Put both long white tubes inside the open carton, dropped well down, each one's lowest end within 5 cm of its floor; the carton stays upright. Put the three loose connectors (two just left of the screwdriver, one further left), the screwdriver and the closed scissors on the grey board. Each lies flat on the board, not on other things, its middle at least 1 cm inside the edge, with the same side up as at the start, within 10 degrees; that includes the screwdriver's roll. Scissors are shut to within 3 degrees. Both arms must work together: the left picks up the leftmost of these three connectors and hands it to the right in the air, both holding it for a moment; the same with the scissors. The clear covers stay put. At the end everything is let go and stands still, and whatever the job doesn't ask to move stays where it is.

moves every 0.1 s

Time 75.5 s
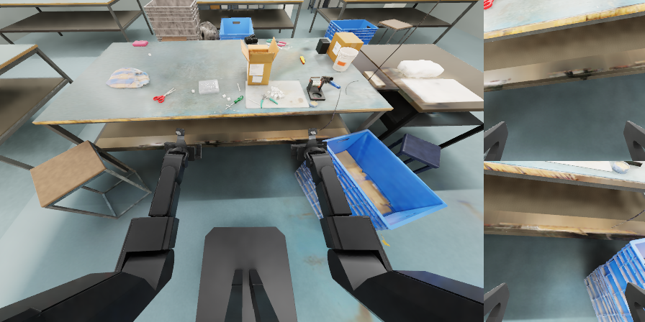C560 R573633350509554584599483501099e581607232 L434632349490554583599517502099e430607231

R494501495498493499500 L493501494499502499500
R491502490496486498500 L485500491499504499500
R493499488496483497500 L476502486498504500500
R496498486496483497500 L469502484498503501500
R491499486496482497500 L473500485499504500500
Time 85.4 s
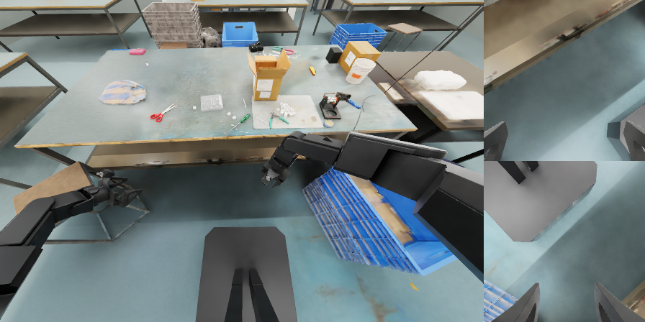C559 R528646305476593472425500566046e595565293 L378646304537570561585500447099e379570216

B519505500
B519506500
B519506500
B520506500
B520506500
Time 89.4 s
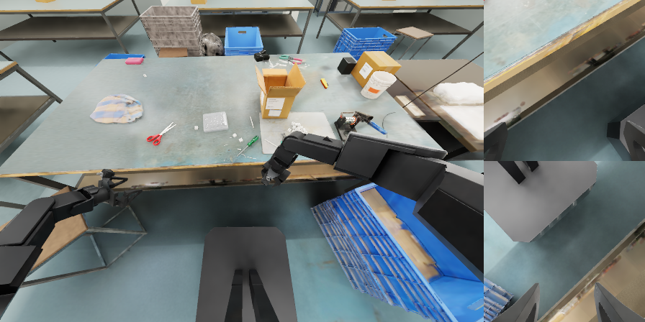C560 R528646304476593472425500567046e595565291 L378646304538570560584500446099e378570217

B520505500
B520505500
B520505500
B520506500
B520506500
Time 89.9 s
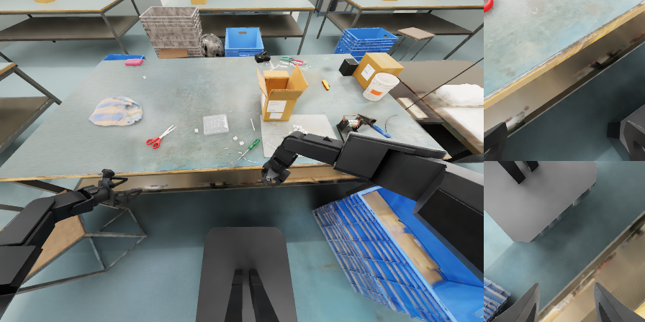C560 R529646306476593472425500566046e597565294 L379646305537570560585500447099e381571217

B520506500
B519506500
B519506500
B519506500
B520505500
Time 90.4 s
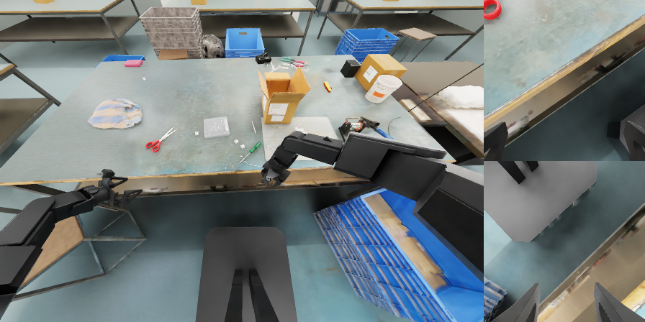C560 R531643309476593472425500566046e598562297 L381642308537570560585500447099e382567221

B520505500
B520505500
B520506500
B520506500
B520506500
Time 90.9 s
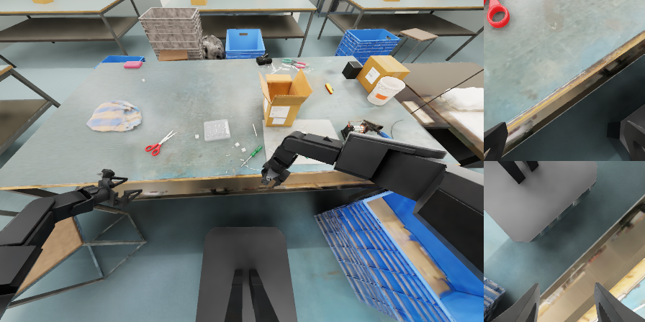C560 R529646302476593472425500567046e596565289 L379645302538570560584500446099e379570214

B520506500
B520505500
B520505500
B520505500
B520506500
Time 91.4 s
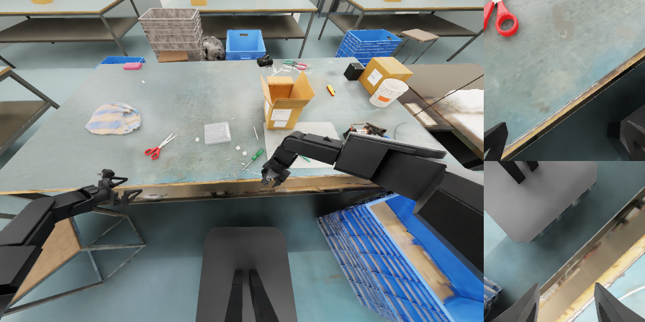C560 R527647302475593473426500568046e595566288 L377647305539570560584500445099e377572217

B519506500
B519506500
B519506500
B520506500
B520505500
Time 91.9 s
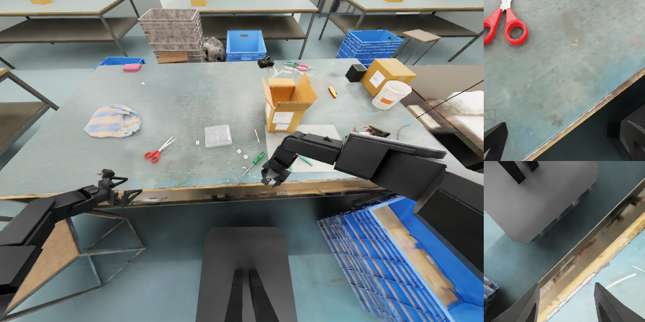C560 R530643305476593472425500566046e598562293 L381643304537570560585500447099e382567217

B520505500
B520505500
B520506500
B520506500
B520506500
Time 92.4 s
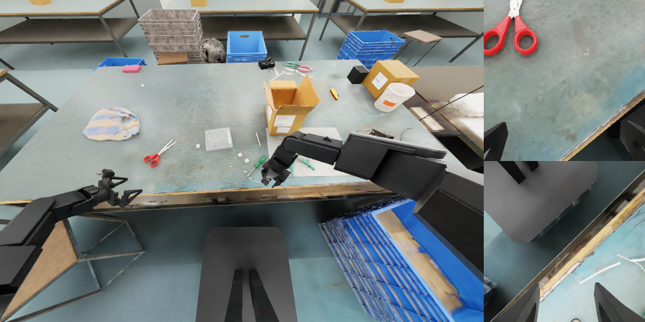C560 R529645305476593472425500566046e597564293 L380645303537570561585500447099e381570216

B520506500
B520506500
B520506500
B520505500
B520505500
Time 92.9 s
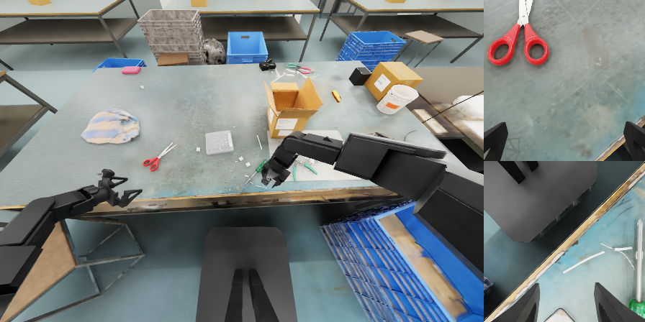C559 R531644308476593472424500565046e598563297 L381643306537570561585500448099e383568218

B520505500
B519506500
B519506500
B519506500
B520506500
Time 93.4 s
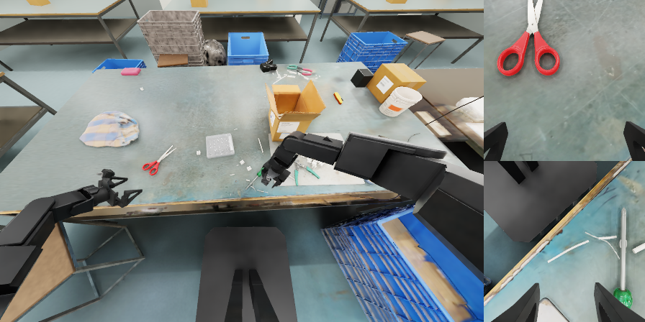C559 R528645305476593472425500566046e596563293 L378644304537570560585500447099e379569216

B520505500
B520505500
B520505500
B520506500
B520506500
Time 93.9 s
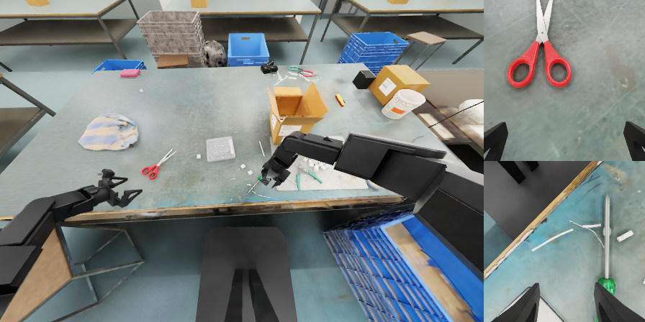C560 R531645305476593472425500566046e598564293 L381645303537570561585500448099e382570216

B520506500
B520506500
B520506500
B520506500
B520505500
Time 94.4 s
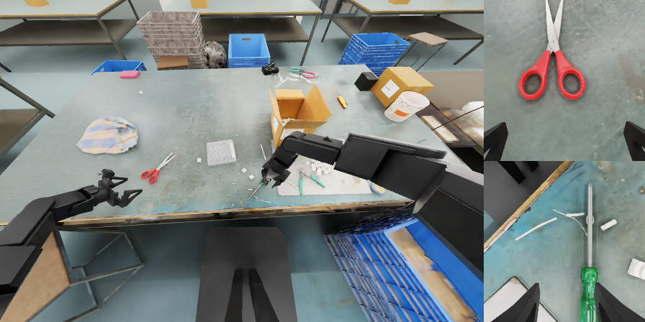C560 R530646301476593472425500566046e598564290 L380645300537570561585500448099e382570212

B520505500
B519505500
B519506500
B519506500
B515505500
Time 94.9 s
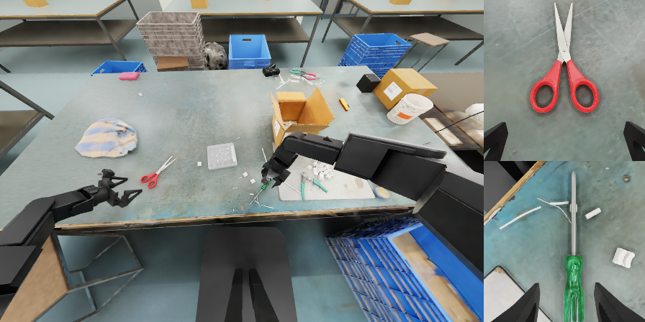C560 R525646303476593472425500566046e593565290 L375645302538570560585500447099e376570214

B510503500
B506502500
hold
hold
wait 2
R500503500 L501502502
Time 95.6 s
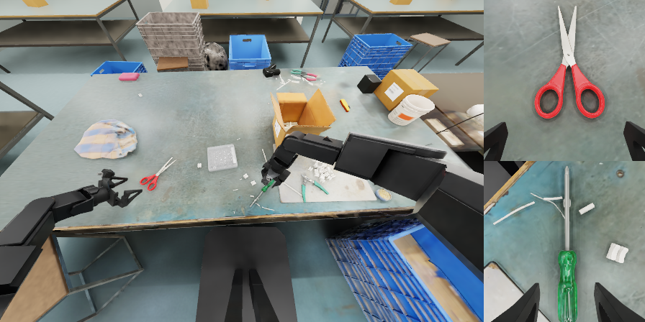C560 R531647307475593472425500566046e599566294 L381646306538570560585500447099e382571219

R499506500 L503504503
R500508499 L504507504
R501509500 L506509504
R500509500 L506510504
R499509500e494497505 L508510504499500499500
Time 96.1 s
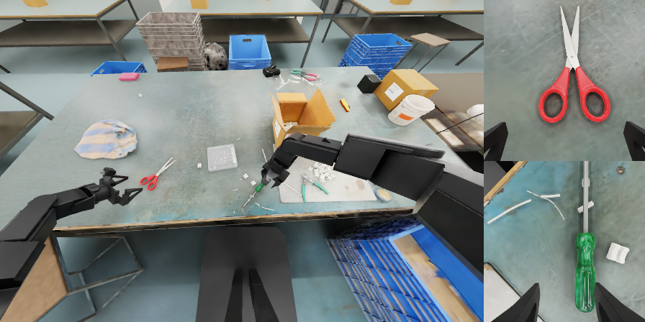C560 R531649307475593473425499566046e598566295 L381647308537571560584501446099e382572221

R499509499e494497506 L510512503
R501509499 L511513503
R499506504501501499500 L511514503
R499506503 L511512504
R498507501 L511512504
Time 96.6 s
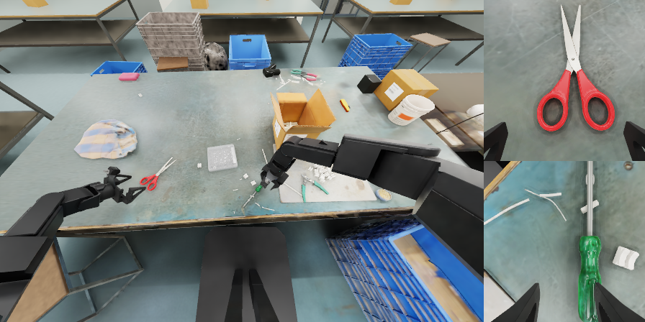C560 R531652306475593473425500567046e597566295 L382649310537571560584501446099e383573223

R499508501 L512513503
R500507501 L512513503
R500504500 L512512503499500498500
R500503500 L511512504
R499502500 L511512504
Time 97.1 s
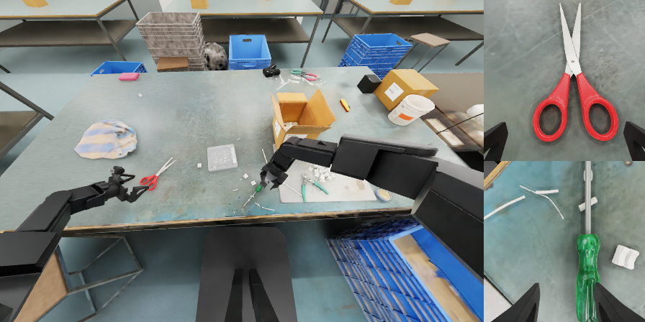C560 R531654307475593473426500567046e596566296 L384652312537571560584501446099e384575226

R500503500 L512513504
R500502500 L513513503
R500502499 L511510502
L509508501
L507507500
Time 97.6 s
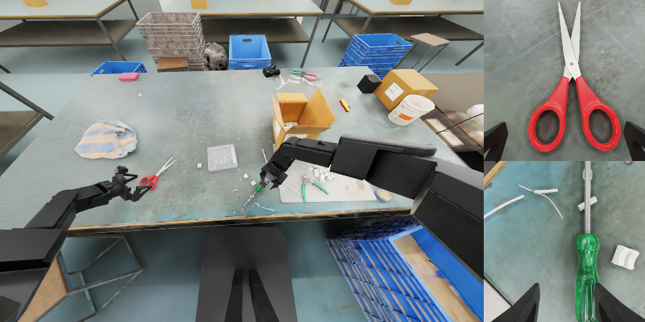C560 R530654307475593473426500567046e595566296 L385654313537571560585501447099e385576227

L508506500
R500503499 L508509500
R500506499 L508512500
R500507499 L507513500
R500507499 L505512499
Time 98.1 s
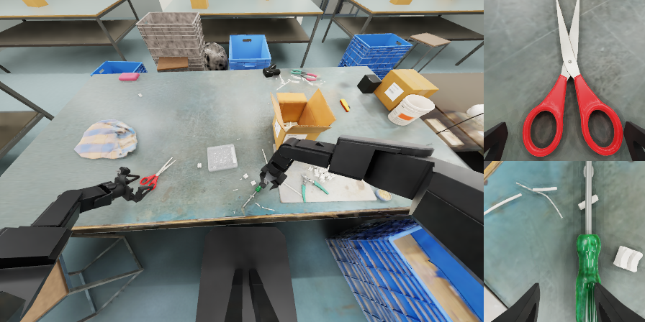C560 R530655307475593473426500567046e595567296 L386657314538571560584500446099e386577229

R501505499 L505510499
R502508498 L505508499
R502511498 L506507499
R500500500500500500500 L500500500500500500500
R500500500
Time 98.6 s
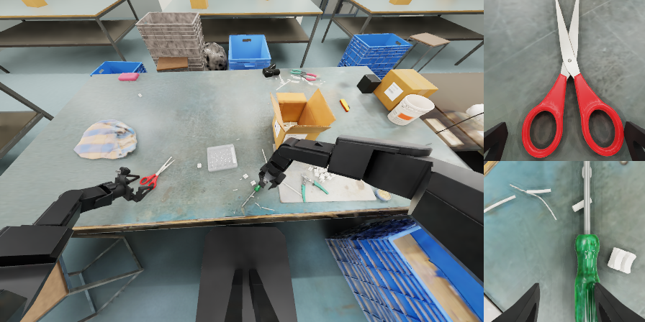C560 R529656308473593473426498567046e594567296 L385657314538570560585500447099e386577229

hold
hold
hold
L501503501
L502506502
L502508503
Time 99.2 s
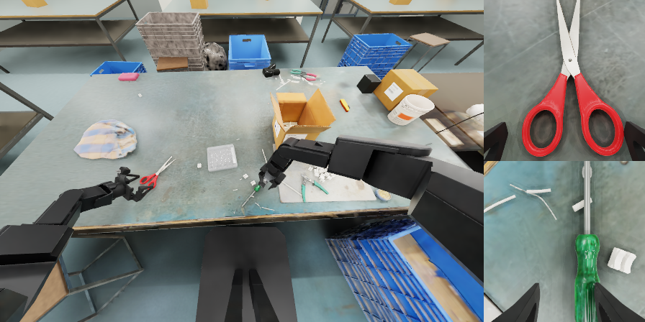C560 R529656308474593473425498567046e594567296 L385657315538570561584501446099e386577230

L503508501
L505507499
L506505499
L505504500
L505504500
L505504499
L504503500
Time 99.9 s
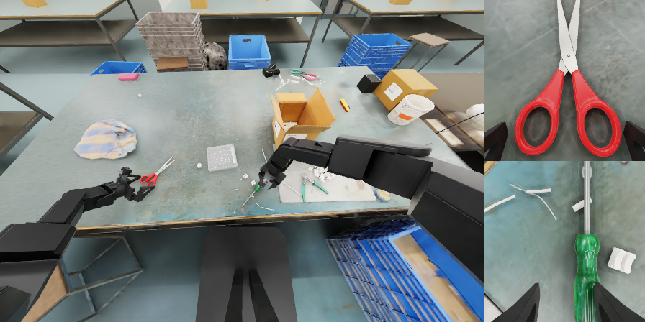C560 R529656308474593473425498567046e594567296 L386659315538571560585500447099e387578231

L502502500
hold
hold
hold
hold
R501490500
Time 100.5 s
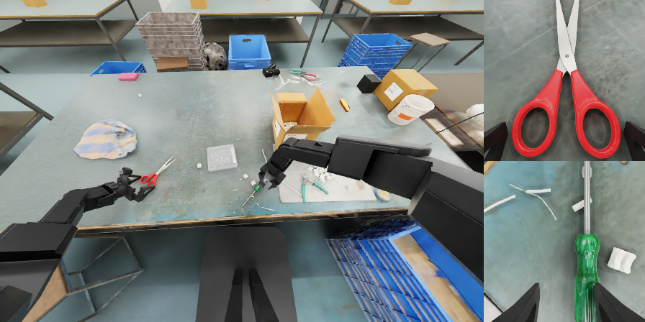C560 R529656308474593473425498567046e594567296 L386659314538571560585500447099e387578231

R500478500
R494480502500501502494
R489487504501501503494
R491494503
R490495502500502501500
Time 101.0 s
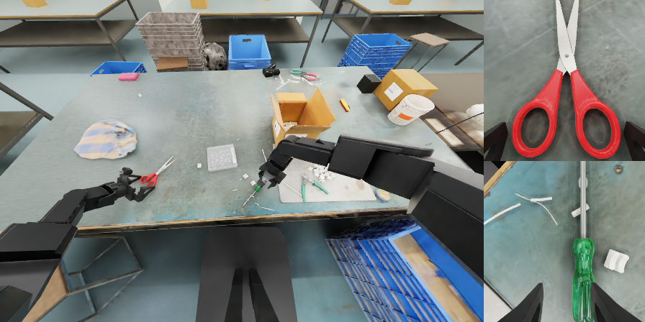C560 R528652307476593473426500567040e595567296 L386659315538571560585500447099e387578231

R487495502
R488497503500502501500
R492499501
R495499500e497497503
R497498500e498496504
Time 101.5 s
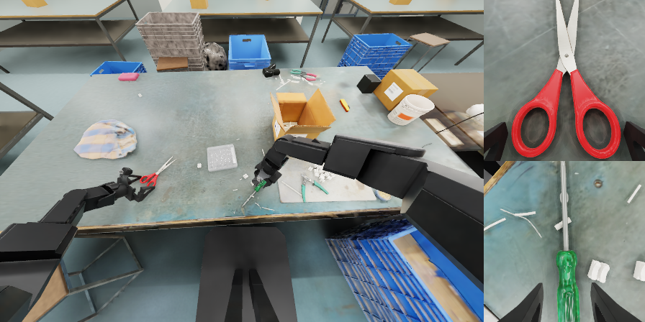C560 R523651307473593473428499569040e592568296 L386659314538571560585500447099e387578231

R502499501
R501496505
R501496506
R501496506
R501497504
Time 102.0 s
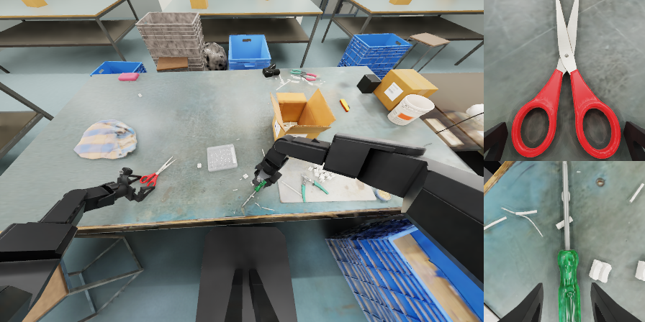C560 R523651307474593473427500569040e592567297 L386659314538571560585500447099e387578231

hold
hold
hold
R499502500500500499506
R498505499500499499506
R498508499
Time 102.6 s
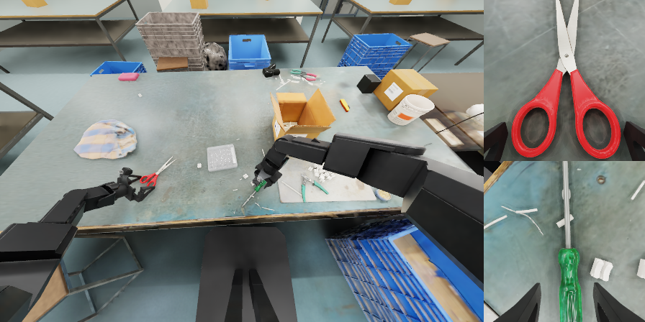C560 R524651308475593473428500569044e592567297 L386659314538571560585500447099e387578231

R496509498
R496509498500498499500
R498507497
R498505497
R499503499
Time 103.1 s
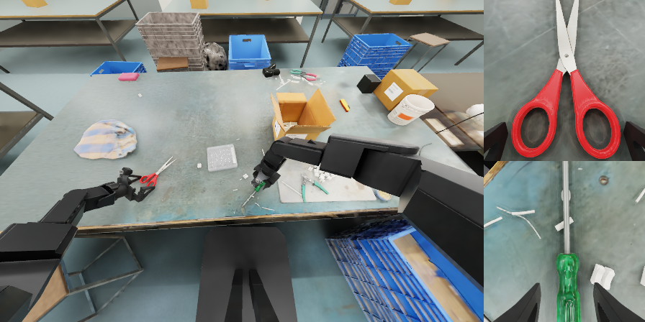C560 R523654307476593472427501568045e590568298 L386659314538571560585500447099e387578231

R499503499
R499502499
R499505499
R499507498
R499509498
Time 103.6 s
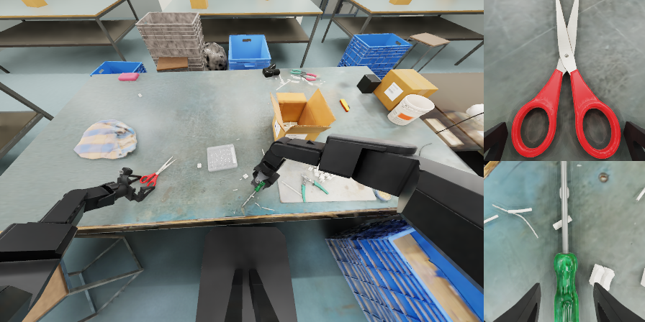C560 R523655308476593473426500568045e589568298 L386659314538571560585500447099e387578231

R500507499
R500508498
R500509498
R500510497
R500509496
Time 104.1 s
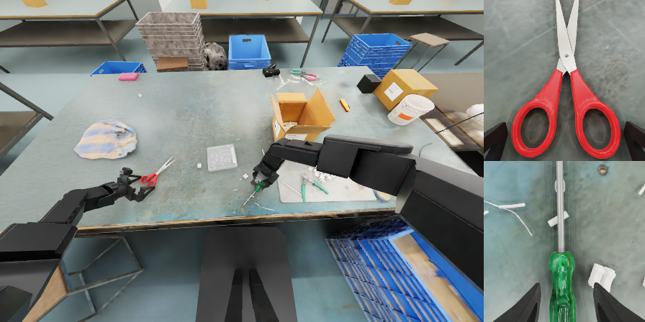C560 R522657309475593474427500568045e587568298 L386659314538571560585500447099e387578231

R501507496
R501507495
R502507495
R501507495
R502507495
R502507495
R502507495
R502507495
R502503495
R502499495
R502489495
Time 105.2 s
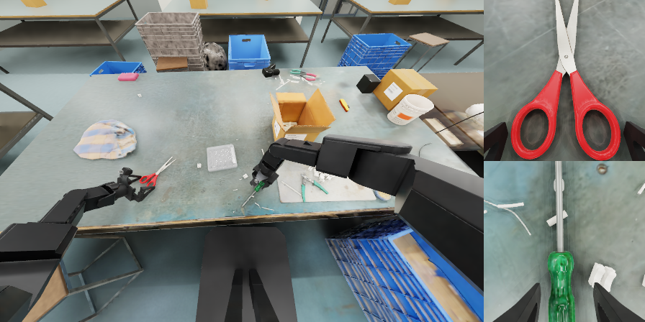C560 R522657309477594474426501568045e587568298 L386659314538571560585500447099e387578231

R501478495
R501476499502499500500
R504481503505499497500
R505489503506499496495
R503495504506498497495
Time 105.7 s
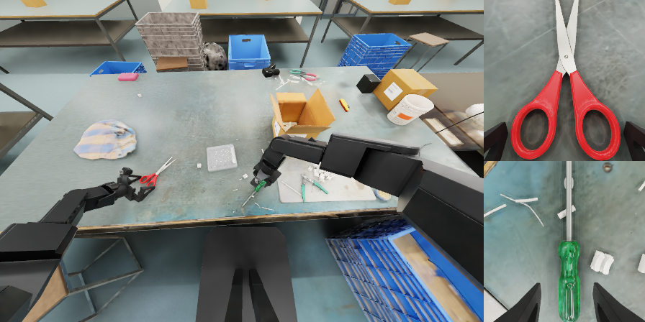C560 R524651309484596479426502567042e590568298 L386659314538571560585500447099e387578231

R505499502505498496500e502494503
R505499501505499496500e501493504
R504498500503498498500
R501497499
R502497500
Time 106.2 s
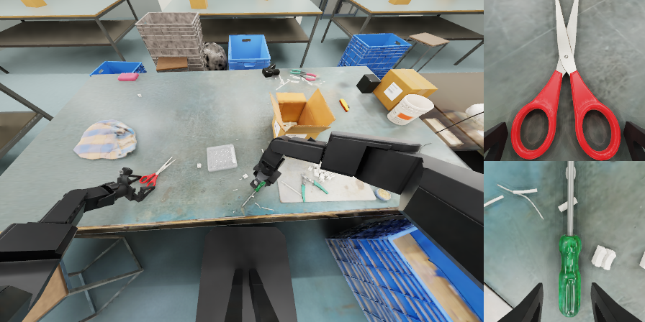C560 R525652309488598483425502566040e590567299 L386659314538571560585500447099e387578231

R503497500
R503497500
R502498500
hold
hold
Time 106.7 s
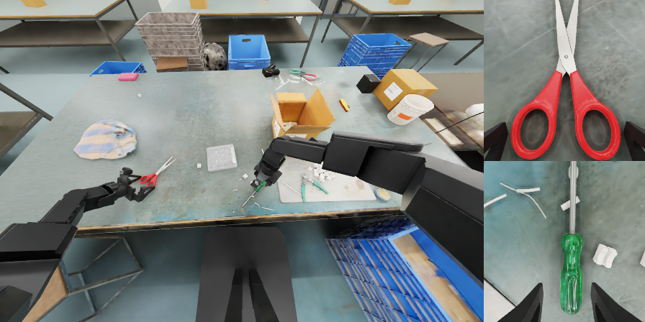C560 R526651309488598484425502566040e590566299 L386659314538571560585500447099e387578231

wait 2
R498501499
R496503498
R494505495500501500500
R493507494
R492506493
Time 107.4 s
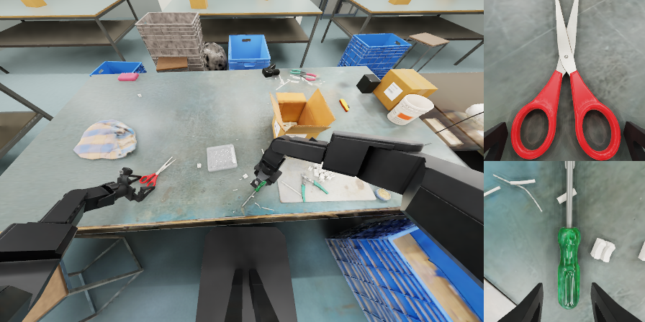C560 R526651311489599487425501566040e590566298 L386659314538571560585500447099e387578231

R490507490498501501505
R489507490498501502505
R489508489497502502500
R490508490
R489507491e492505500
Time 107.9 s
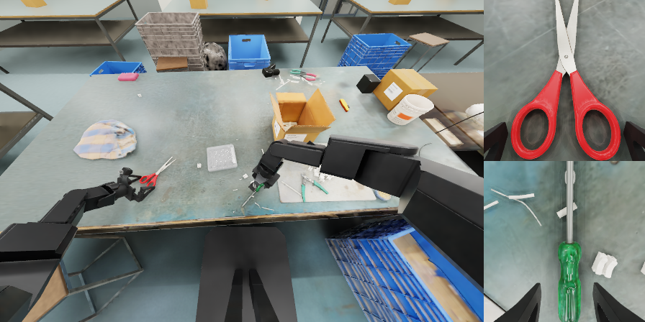C560 R523653308487598486426500567044e589568298 L386659314538571560585500447099e387578231

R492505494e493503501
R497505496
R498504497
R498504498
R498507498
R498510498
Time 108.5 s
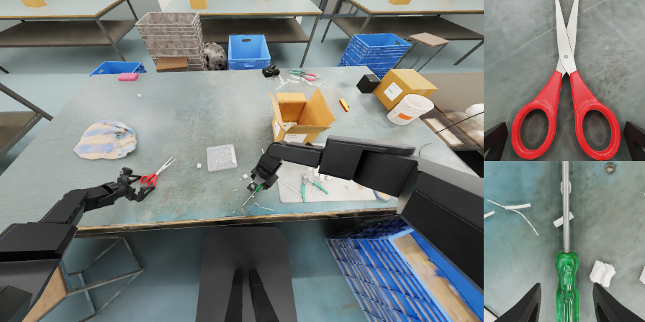C560 R522654307487598485426500567044e588569298 L386659314538571560585500447099e387578231

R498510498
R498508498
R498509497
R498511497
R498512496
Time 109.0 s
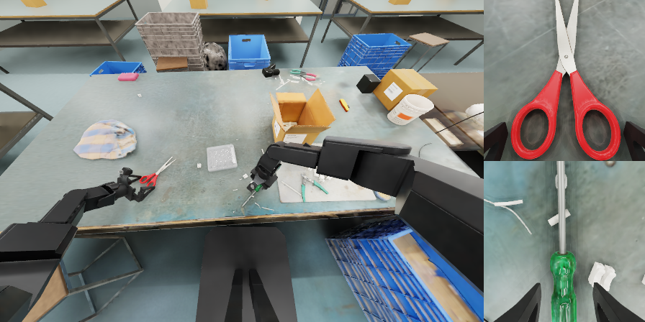C560 R522657308487598486426500568044e587569298 L386659314538571560585500447099e387578231

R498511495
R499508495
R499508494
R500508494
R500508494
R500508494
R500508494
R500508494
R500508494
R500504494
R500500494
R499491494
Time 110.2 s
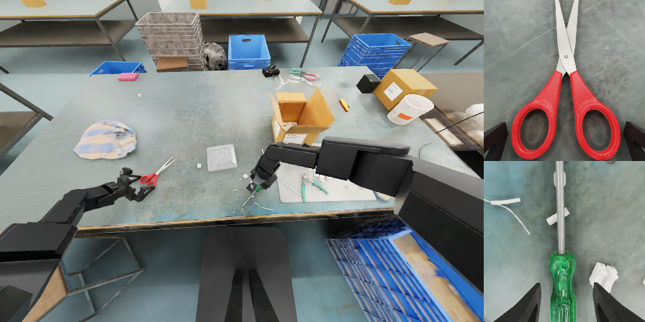C560 R522657309487598486426500568044e586569298 L386659314538571560585500447099e387578231

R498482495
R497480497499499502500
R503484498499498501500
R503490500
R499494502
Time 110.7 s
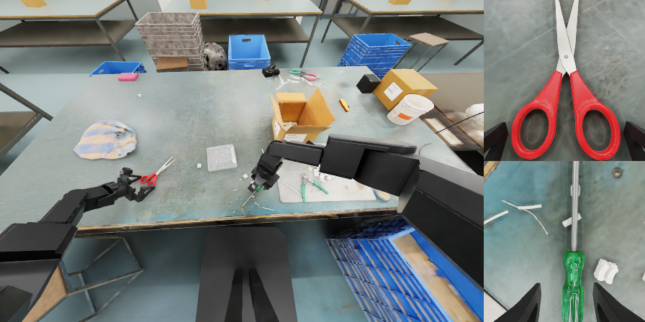C560 R523652306489598484425503566044e589568298 L386659314538571560585500447099e387578231

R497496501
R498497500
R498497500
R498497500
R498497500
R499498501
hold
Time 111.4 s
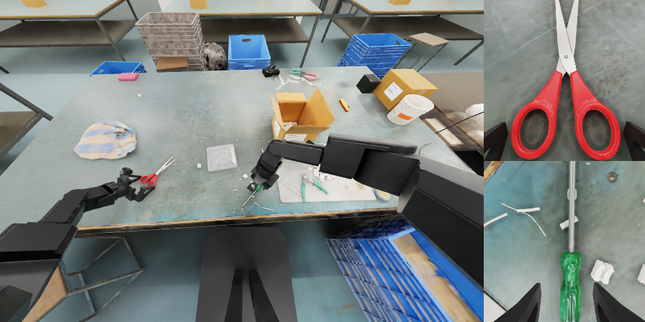C560 R522651306488598484425502566044e589568298 L386659314538571560585500447099e387578231

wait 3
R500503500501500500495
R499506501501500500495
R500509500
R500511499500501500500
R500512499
